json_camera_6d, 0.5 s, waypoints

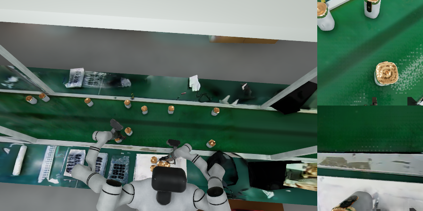R 43 429 1282, -39 47 79, 92 18 35, 53. L -287 230 1291, 20 15 97, 77 59 -25, 58. Camera 1385, 2 -41 -91
{"right": {"position": [0.043, 0.429, 1.282], "rotation": [-0.019, -0.861, 0.508, 0.920, 0.184, 0.346], "gripper": 0.053}, "left": {"position": [-0.287, 0.230, 1.291], "rotation": [0.612, -0.791, -0.005, 0.765, 0.593, -0.249], "gripper": 0.058}}

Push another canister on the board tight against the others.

{"right": {"position": [0.028, 0.384, 1.302], "rotation": [-0.020, -0.861, 0.507, 0.920, 0.183, 0.347], "gripper": 0.052}, "left": {"position": [-0.252, 0.201, 1.329], "rotation": [0.565, -0.825, 0.009, 0.805, 0.548, -0.225], "gripper": 0.064}}
